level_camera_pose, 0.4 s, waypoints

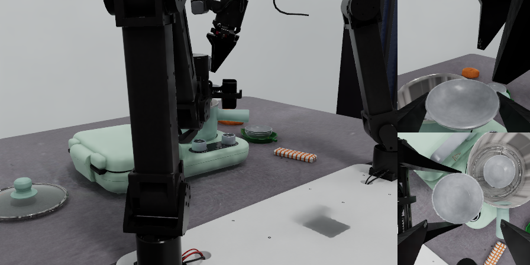R 40 113 951, -26 96 6, 13 -2 99, 87. L 9 168 942, 12 2 99, 99 0 -12, 77. Camera 361, 0 27 96, 100 0 0
R510528488474596506513498599087 L502542486512502599599500488077

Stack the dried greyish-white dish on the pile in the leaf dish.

R506531486477597505511497599088 L502542486512502599599500488065
